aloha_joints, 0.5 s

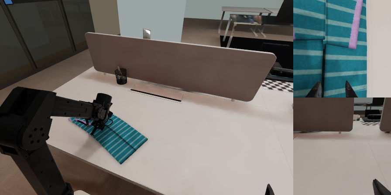R joints 6 3 2 1 2 1, 246 -284 167, 100 7 -3, 7 -100 -2, 87. L joints 11 94 50 -8 -20 -72, 384 418 50, 50 41 -76, 86 -15 48, 28. Camera -39 6 603, 74 30 -60, 37 -93 0
[0.188, 1.648, 0.875, -0.143, -0.341, -1.264, 0.32, 0.107, 0.060, 0.035, 0.025, 0.030, 0.014, 1.00]

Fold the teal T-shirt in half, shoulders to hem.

[0.302, 1.564, 0.930, -0.244, -0.215, -1.008, 0.32, 0.107, 0.060, 0.035, 0.025, 0.030, 0.014, 1.00]
